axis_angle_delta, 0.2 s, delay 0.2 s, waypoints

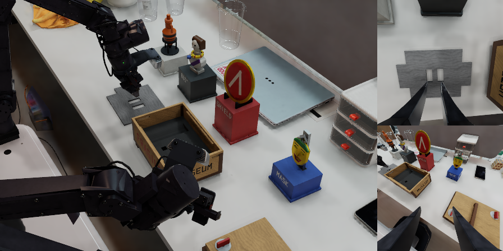R 222 -283 200, 76 36 -53, 43 -90 0, 59. L 356 224 56, 26 -2 -97, -13 -99 -1, 28. Camera -118 -784 890, 41 63 -66, 84 -55 0

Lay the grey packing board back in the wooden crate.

right position: 0.0 -0.1 -0.1; rotation: 0.53 -0.23 -0.81 0.3; gripper: 6.0
left position: -0.3 0.3 -0.5; rotation: -0.04 0.98 0.19 5.2; gripper: 2.7
